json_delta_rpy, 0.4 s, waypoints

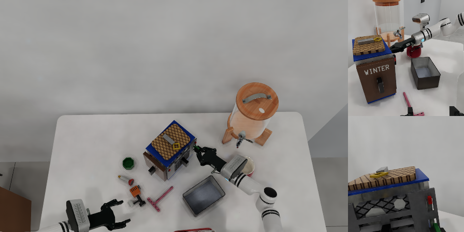R 484 -72 115, 70 66 -26, 64 -75 -17, 8. L 241 222 203, 30 -78 -56, -93 -36 0, 62. Camera 55 46 1328, 44 -2 -90, -7 -100 -1

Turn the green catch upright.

{"right": {"position": {"x": -0.9, "y": -0.3, "z": -1.6}, "rotation": {"roll": -10.7, "pitch": -9.3, "yaw": 4.6}, "grip": 0.11}, "left": {"position": {"x": 0.2, "y": 0.0, "z": 0.0}}}
